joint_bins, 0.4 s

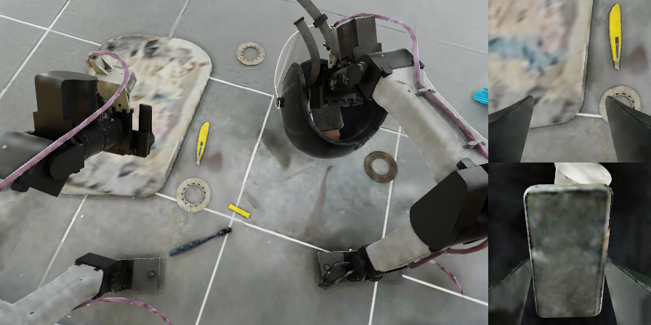R joints 11 105 89 -47 3 6, 413 -238 138, 45 3 -89, 7 -100 0, 73. L joints -16 71 66 -45 -1 -1, 301 223 210, 62 -16 -76, -26 -97 0, 74. Camera 66 3 728, 30 -3 -95, -3 -100 2

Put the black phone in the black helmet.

128 131 118 140 128 129 92 128 128 128 128 128 128 218
